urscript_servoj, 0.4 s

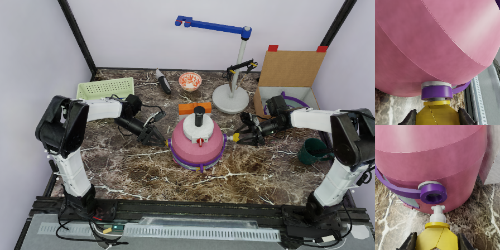R joints 21 103 56 -24 -61 -61, 279 -154 87, -12 88 -46, 99 6 -14, 42. L joints -20 107 61 -45 65 41, 240 148 95, -31 -85 -42, -72 -8 69, 42. Camera -198 36 863, 56 2 -83, 4 -100 0
servoj([0.3694, 1.8015, 0.9742, -0.4261, -1.0591, -1.0641]) # right
rq_move(137) # right
servoj([-0.3442, 1.8631, 1.0701, -0.7781, 1.1268, 0.7108]) # left
rq_move(138) # left

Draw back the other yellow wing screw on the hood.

servoj([0.3628, 1.7976, 0.9795, -0.4976, -1.1156, -1.0814]) # right
rq_move(168) # right
servoj([-0.3436, 1.8530, 1.0576, -0.7720, 1.1251, 0.7025]) # left
rq_move(159) # left
